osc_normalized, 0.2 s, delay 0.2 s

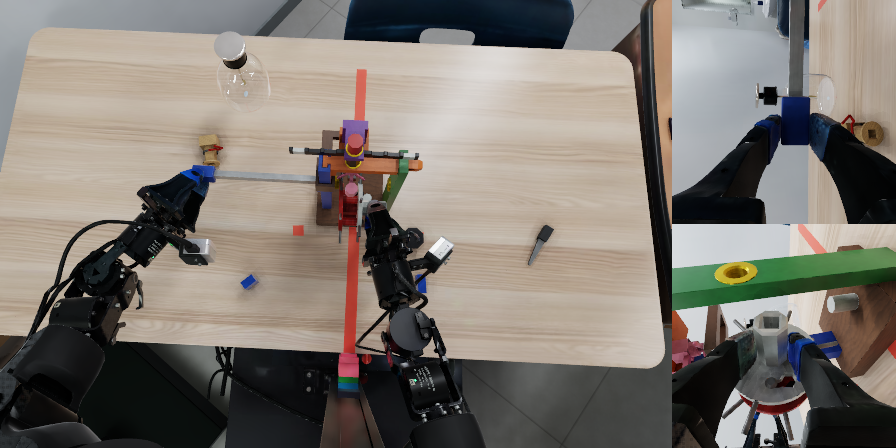R 315 -30 110, 94 27 -22, -23 1 -97, 22. L 344 236 131, 84 -51 -16, -17 2 -99, 20. Camera 143 19 762, 22 1 -98, 6 -100 0

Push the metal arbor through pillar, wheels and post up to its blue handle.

[0.037, 0.003, 0.001, 0.000, 0.000, 0.000, 1.00, 0.000, -0.032, -0.002, 0.005, -0.001, 0.000, 1.00]
